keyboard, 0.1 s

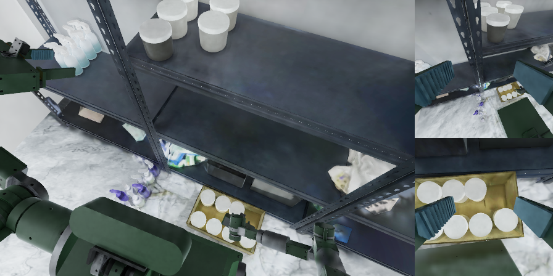R 173 1321 241, 21 89 41, 89 0 -46, 86. L -364 424 445, 53 56 64, 77 0 -64, 86. Camera 1578, 0 87 49, 100 0 0

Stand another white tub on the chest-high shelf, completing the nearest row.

R> a3 f13 e1
